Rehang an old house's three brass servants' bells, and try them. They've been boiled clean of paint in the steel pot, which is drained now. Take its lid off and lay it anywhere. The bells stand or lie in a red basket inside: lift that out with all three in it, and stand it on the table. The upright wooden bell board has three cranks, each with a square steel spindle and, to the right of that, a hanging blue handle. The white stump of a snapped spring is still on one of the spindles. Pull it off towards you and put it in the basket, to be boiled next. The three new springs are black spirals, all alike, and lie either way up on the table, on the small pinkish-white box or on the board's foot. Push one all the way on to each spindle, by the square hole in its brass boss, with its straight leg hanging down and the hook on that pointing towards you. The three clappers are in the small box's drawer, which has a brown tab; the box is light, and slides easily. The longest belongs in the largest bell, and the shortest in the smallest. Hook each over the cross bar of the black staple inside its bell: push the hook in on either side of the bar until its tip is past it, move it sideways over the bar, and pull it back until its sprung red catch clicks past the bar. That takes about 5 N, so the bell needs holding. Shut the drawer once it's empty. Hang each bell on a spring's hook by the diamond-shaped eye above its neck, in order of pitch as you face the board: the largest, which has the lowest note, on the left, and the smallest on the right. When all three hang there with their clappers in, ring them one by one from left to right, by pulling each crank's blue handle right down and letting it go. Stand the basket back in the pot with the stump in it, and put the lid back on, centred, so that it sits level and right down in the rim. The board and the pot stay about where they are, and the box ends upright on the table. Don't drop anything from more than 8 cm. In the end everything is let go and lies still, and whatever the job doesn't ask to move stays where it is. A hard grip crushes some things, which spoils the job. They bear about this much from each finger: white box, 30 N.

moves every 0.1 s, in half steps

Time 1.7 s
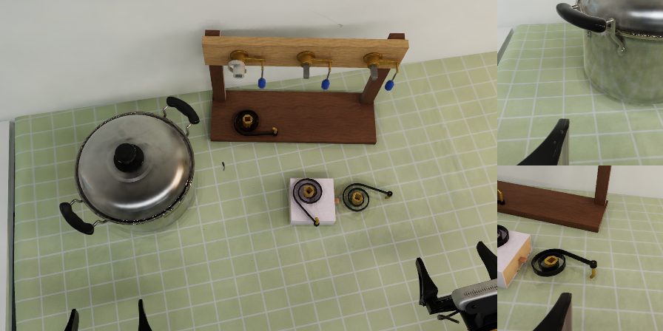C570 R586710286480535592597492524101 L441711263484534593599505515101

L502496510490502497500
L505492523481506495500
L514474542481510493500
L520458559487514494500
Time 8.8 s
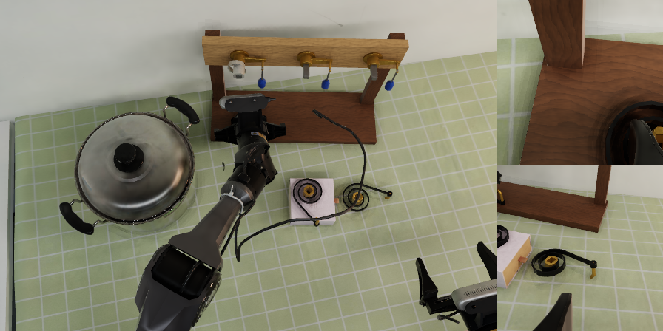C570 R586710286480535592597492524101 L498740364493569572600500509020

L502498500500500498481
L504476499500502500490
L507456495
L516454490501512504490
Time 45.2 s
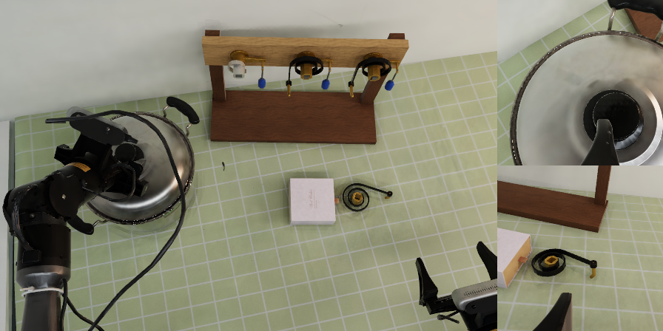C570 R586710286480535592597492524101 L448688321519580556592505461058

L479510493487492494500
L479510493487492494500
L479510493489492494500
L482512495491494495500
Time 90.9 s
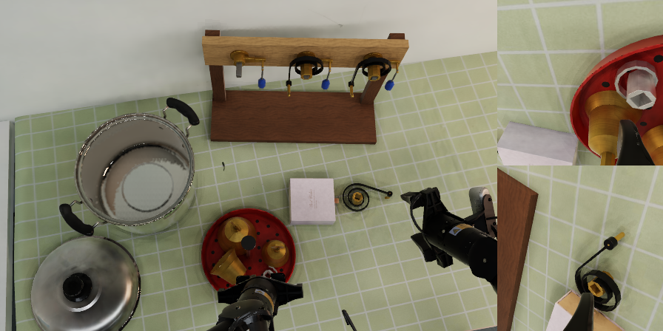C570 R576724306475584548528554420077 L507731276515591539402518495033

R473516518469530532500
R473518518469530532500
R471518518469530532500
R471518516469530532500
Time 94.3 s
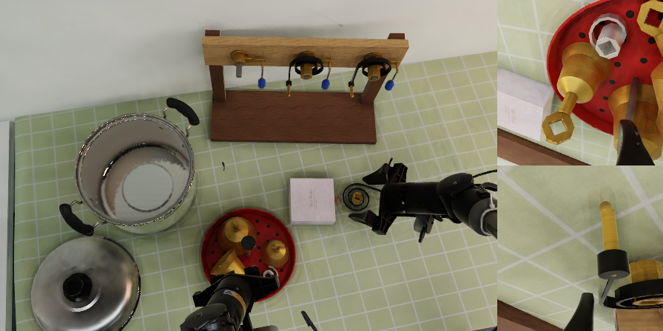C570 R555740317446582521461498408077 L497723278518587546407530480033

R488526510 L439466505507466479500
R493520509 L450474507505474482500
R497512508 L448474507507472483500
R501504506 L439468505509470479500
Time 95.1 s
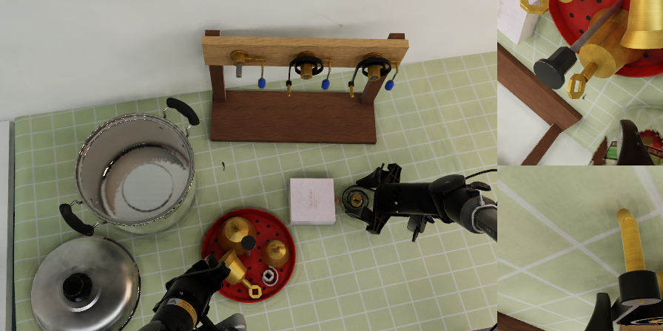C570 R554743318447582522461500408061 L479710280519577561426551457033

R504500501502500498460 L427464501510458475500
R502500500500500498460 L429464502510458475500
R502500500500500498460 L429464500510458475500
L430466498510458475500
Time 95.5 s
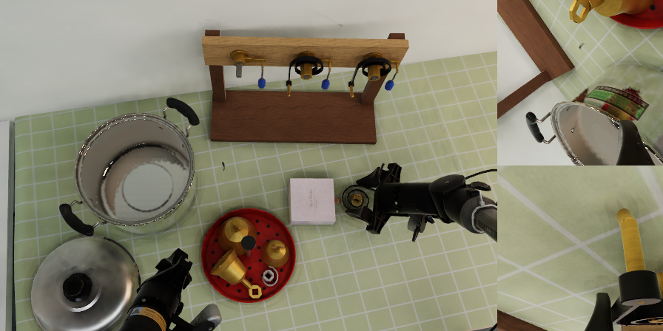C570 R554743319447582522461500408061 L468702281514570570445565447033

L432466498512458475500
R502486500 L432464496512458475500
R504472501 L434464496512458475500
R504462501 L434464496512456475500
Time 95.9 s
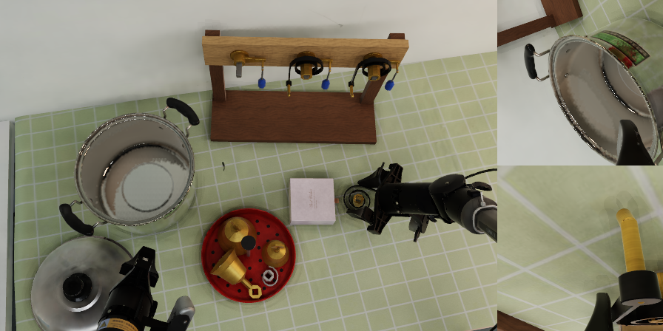C570 R555742318449583522461500408061 L457695280506562578466575443033

R500454502 L436462497514456474500
R494456501510492498490 L438458497516456474500
R490462497522484491490 L438454497516458474500
R490464499531480484490 L440452495518458474500
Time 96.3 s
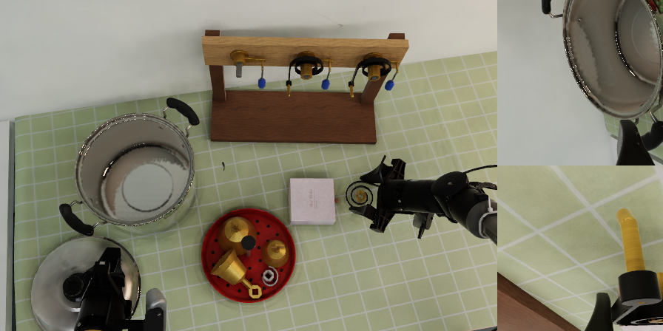C570 R554736319451583526464508407061 L446688279494555583491583445033

R492464497535476479490 L440452495518458474500
R496466497538476477490 L450460497515464478500
R496466497540474478490 L456466498513470482500
R497466495540474476490 L488476500515492494500
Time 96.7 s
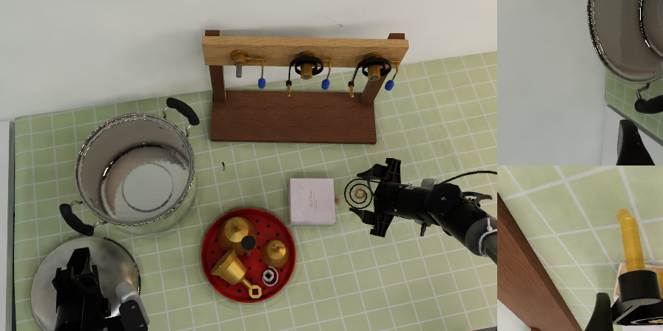C570 R553731318457582536479530407061 L439682278483549585509587451033

R496464497540474476490 L516482504518510505500
R496462497540474476490 L537482508524524516500
R498462498542474476490 L545484509525532520500
R496462497542474476490 L549482509527532522500
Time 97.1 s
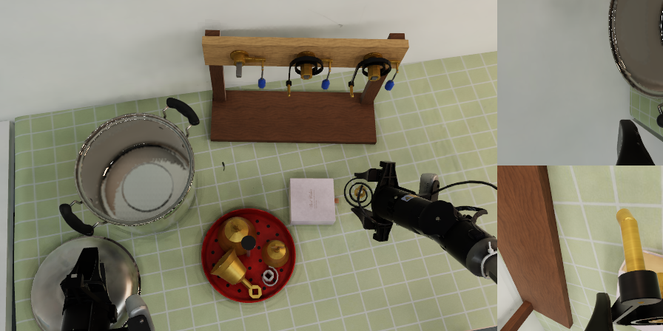C570 R552726317461579548498551414061 L444679279491538592498592461033

R496462499542476476490 L551482508529534524500
R494460501542476476490 L554482506528534526500
R494458501542476476490 L556482504528536526500
R496458499542476476490 L558480503528536526500
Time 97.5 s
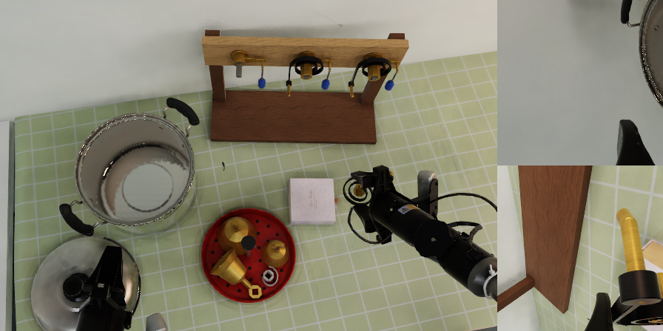C570 R551721317464572559516567428061 L452677280505524597480595477033

R494458499542476476490 L561480499528536526500
R494458499542476474490 L563480497528536526500
R492458501544476474490 L565482496528536526500
R492458501544476474490 L566482494526536526500
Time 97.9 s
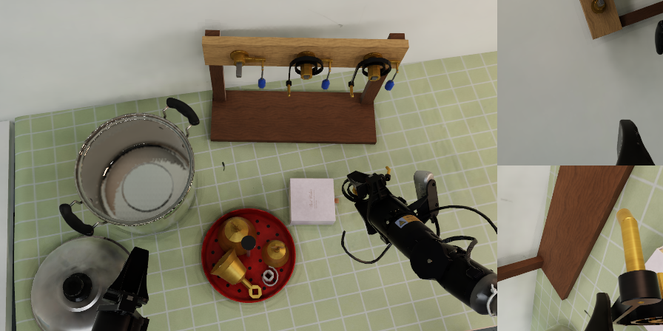C570 R549716316464564568534577446061 L462673279522512597464593497033

R492456499544476474490 L564480489526536526500
R490454499545476472490 L565480487526536528500
R490454499545478472490 L567482488524536528500
R490454499547478473490 L569482486522538528500
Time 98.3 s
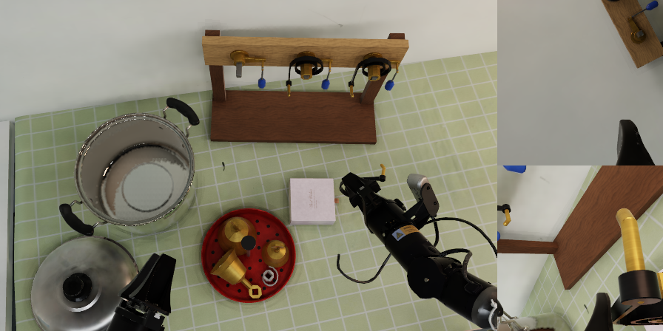C570 R547711315463553576551580469061 L472669277538502592452586518033

R490454499546480474490 L569486484520538529500
R488452496546480474490 L567484482520540529500
R486450496546478474490 L565480481520540527500
R487450494546480474490 L564478477518542527500
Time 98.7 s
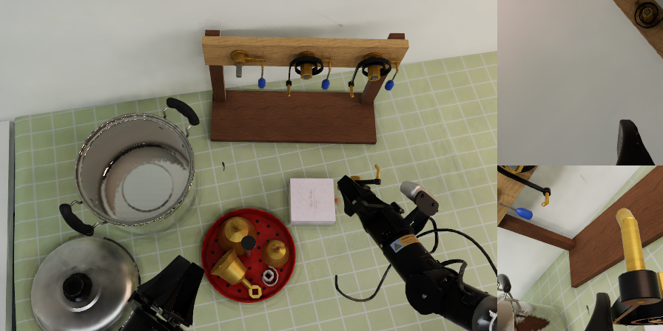C570 R545706314460541582565576493061 L481665274555497584443572539033

R485450492546480474490 L567484473516544529500
R485450492548480473490 L563486471514544528500
R485450490548480473490 L556484474514540528500
R484450487548480475490 L546486478511534524500
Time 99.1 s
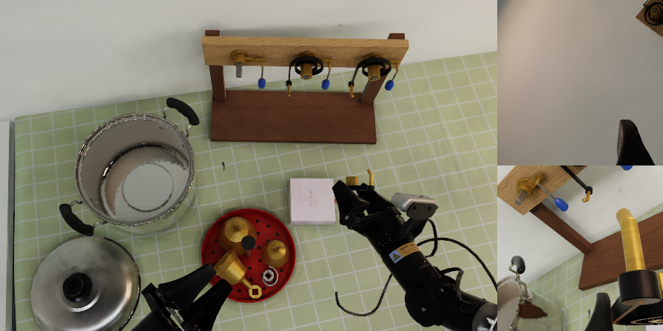C570 R543701313456529585575564517061 L491660269573499569445558560033

R482450487548480475490 L539492483509530522500
R480450485548482475490 L524500491504518513500
R478452483548482475490 L512506500501510508500
R478454483546482474490 L503508505
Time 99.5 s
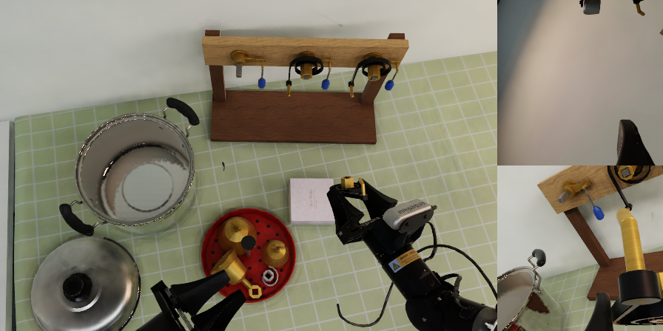C570 R540694311450515585579547539061 L495659267579502561447552567033

R479456481546482474490 L501508506
R479458481546482474490 L501506506
R479458481546482474490 L501506506
R477460478548484475490 L499506504
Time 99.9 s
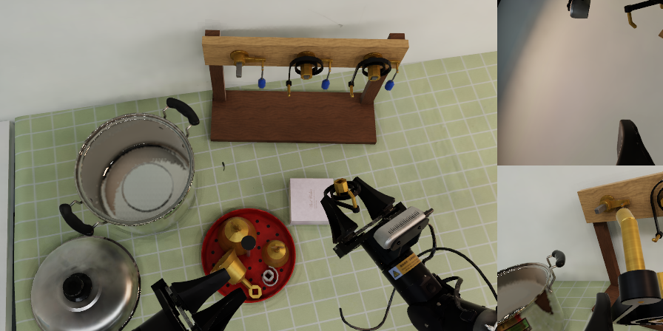C570 R536689307442503581579525556061 L495660267580503560447552567033

R477460478548484473490 L500504502
R477460478548484475490
R475462476546484474490
R477462476546486474490
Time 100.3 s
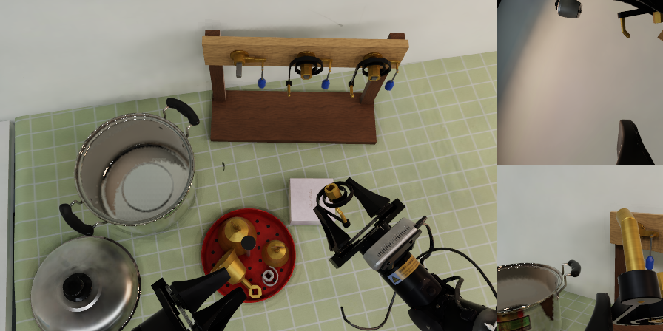C570 R532683304434493575575499566061 L495660268580503560447552567033

R477462476548486475490
R477460476548486477490
R477456476550486479490
R475456476550486479490
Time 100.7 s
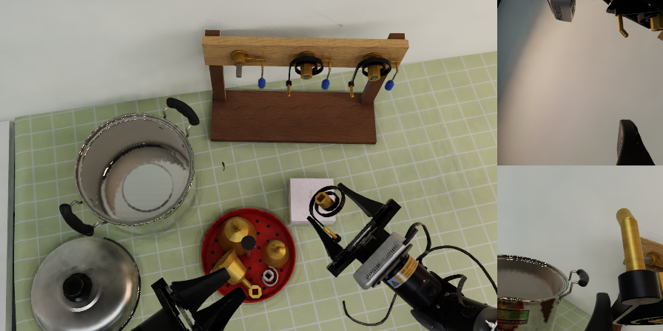C570 R528680300426488566566472569061 L495660268580503560447552567033

R475452478549486481490
R482460485536492489490
R484462485534492491490
R486462486534492491490
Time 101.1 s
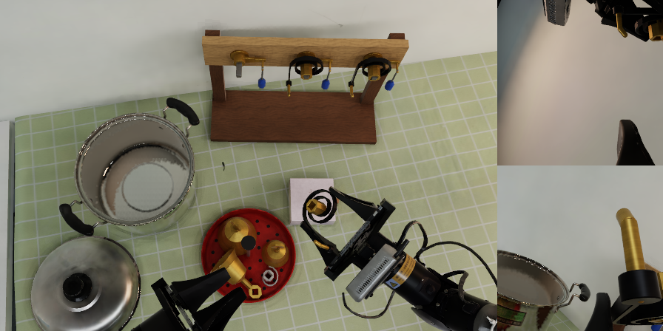C570 R525677297420485558558453567061 L495660268580503560447552567033

R486460486534492491490
R490466488525494496490
R493468491523496497490
R493468493521496497490
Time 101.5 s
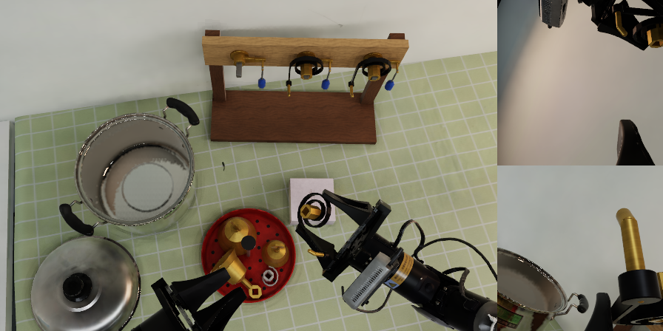C570 R522675295417483553552442563061 L495660268580503560447552567033

R493466493523496497490
R491466491525496496490
R493470491523496495490
R497474495516498498490
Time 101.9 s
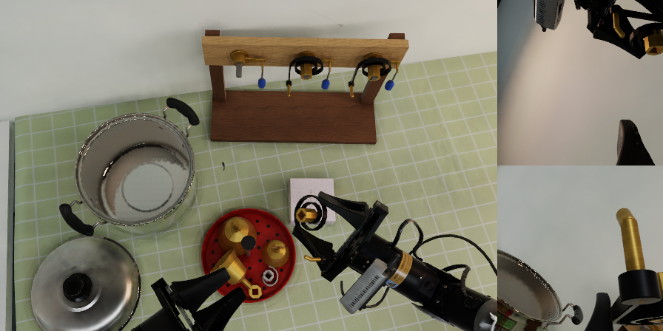C570 R521673293415481548548434558061 L495660268580503560447552567033

R500478500510500501490
R502480502508500503490
R502480502506500503490
R504480503506502503490
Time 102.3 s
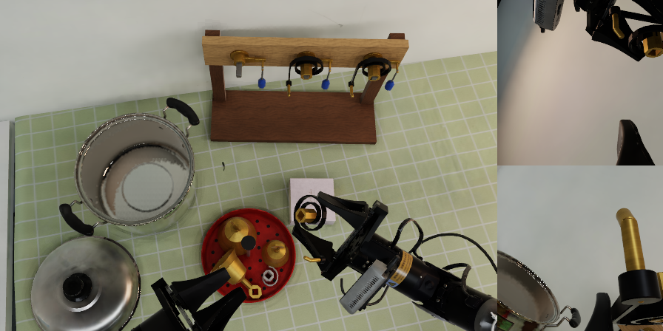C570 R520672293414480548547433557061 L495660268580503560447552567033

R502484500
R502492502
hold
hold
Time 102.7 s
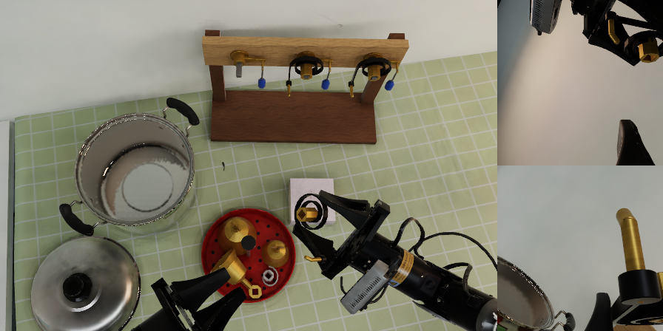C570 R521670293415479547548432556061 L495660268580503560447552567033

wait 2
R491492491515496494490
R482484483528492486490
R476480474539488480490
R472482470544486478490
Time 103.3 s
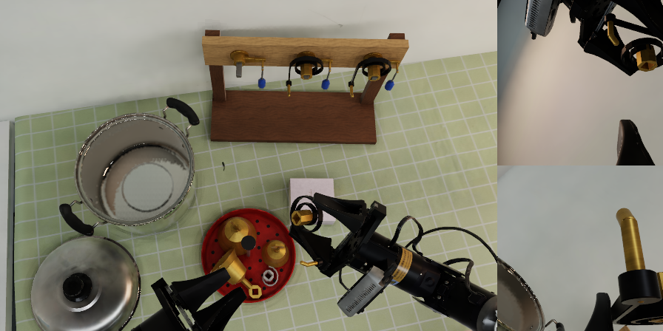C570 R518667291411478540540421546061 L495660268580503560447552567033

R472484468544486478490
R472486468544486478490
R472486470544486478490
R472486470544486478490
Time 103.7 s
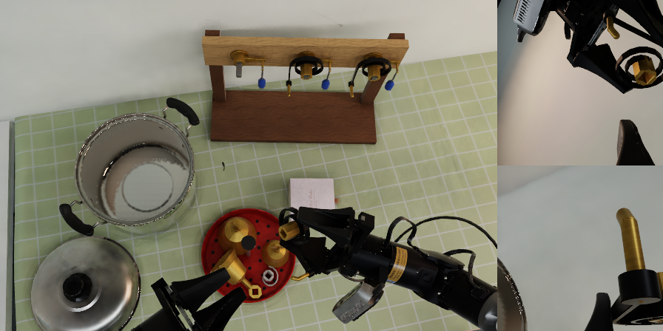C570 R513664286406481527527408527061 L495660268580503560447552567033

R474488470543484480490
R474488470543484480490
R474490470543486480490
R474492472539486482490
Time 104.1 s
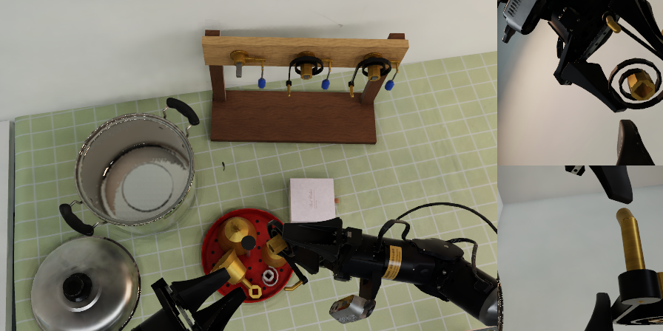C570 R509661281402486514515401504061 L495660268580503560447552567033

R481498479528490488490
R485496482524492489490
R484498484522492489490
R484498485522492489490
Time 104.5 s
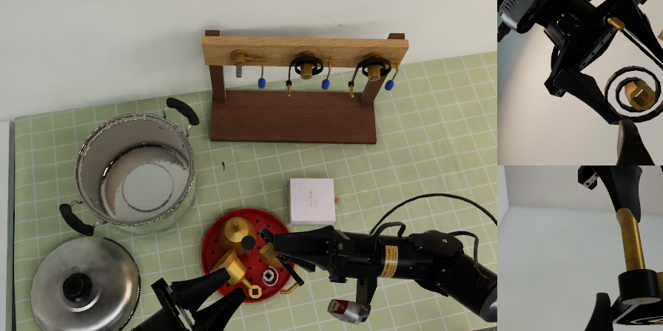C570 R506660279401490507509401489061 L495660268580503560447552567033

R486498488519494493490
R486498488522494491490
R482496487526492490490
R485500490517494492490
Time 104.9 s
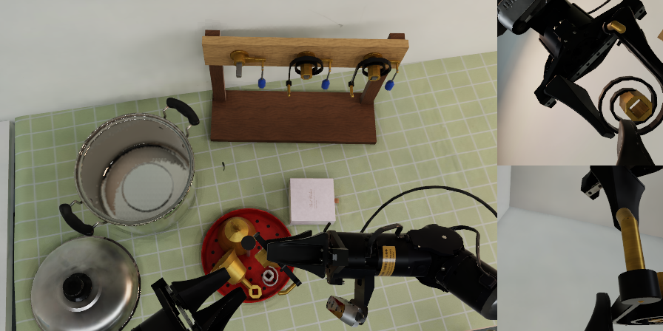C570 R505658277400493502506403475061 L495660268580503560447552567033

R491506495507498495490
R494510499
R494510501
R496508501
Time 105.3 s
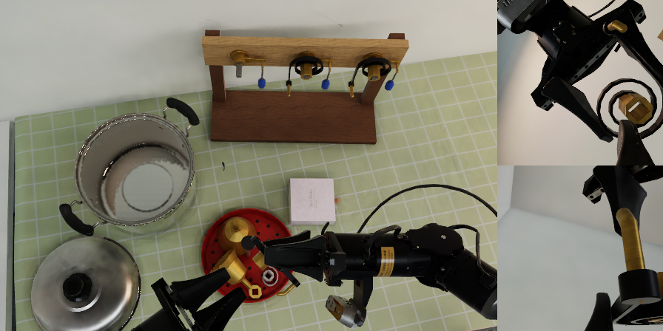C570 R504658276400495501505404473061 L495660268580503560447552567033

R496508501
R496506501
R498506502
R497506504
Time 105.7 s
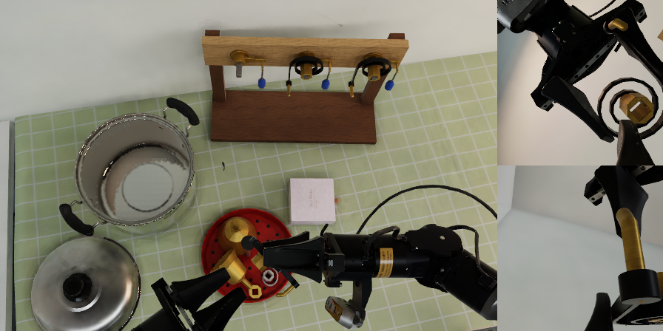C570 R504658276400495501505404473061 L495660268580503560447552567033

R497504504
R500504502
hold
hold
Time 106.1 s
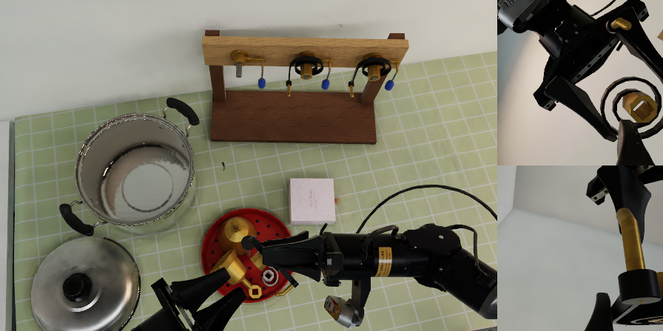C570 R504658276400495501504404473061 L495660268580503560447552567033

hold
hold
L511498510501502496500
L523496520501502494500
L528494526503502494500
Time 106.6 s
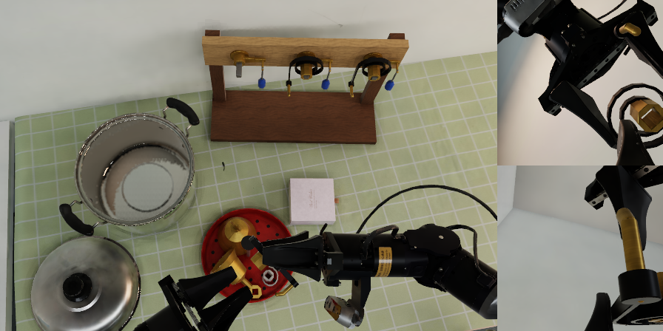C570 R504659276400495501504404474061 L498660268582502558450553569033

L524494532503498494500
L515492524
L513492518
L514492514
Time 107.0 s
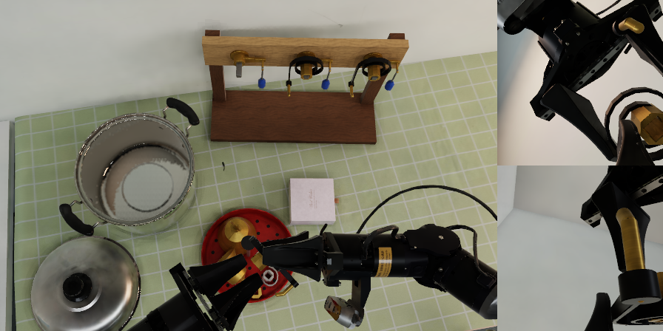C570 R504659276400495501504404474061 L501660272581501558450553569033

L514494514
L510494512
L510494512
L512494512
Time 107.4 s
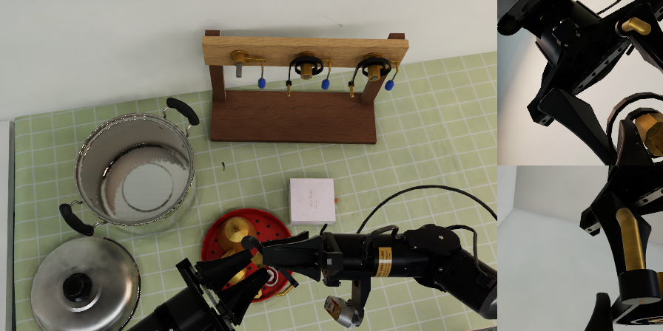C570 R504659276400495501504404474061 L503660274581501559450553569033

L512494512
L509494509
L503496505
L502496502
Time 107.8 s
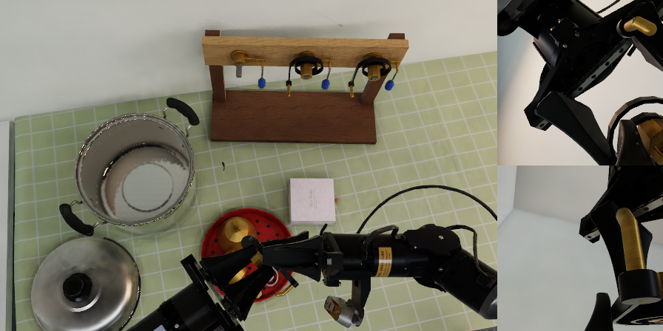C570 R504659276400495501504404474061 L504660275581500559450552569033

L500496502500500498468
L500496502500500498468
L502496500500500498481
L502496498500502498481
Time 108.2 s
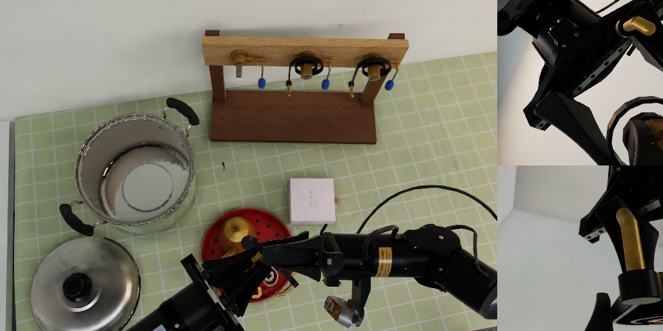C570 R504659276400495501504404474061 L504660275581500559450552569020

L500496500500500498481
hold
hold
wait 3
R500498500500498500514
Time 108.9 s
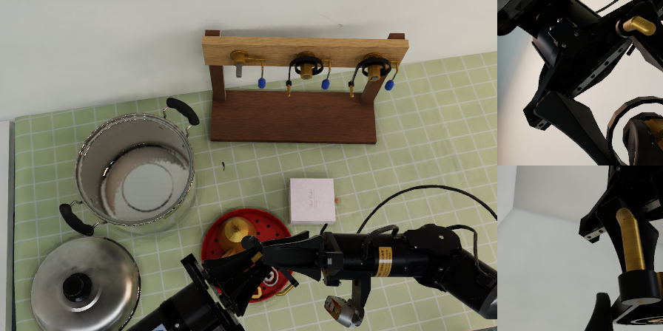C570 R504659276400495501504404474061 L504660275581500559450552569020

R500498500500498500514
R498498500500498500512
R498500500
hold
